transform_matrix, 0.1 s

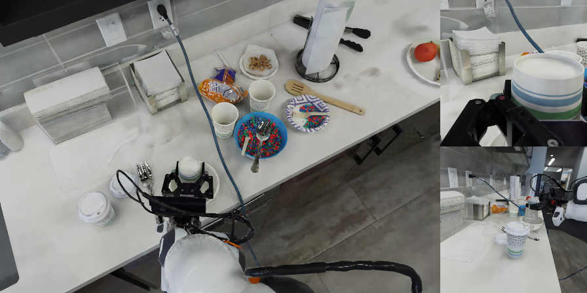R 570 174 147, 99 -5 -9, -5 -100 -1, 68. Camera 169 91 1052, 45 0 -89, -1 -100 0
matrix: 0.094 -0.051 0.994 0.570 -0.010 -0.999 -0.050 0.174 0.995 -0.005 -0.095 0.147; gripper: 0.068

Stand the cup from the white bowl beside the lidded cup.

matrix: 0.090 -0.059 0.994 0.566 -0.007 -0.998 -0.058 0.170 0.996 -0.002 -0.091 0.160; gripper: 0.069
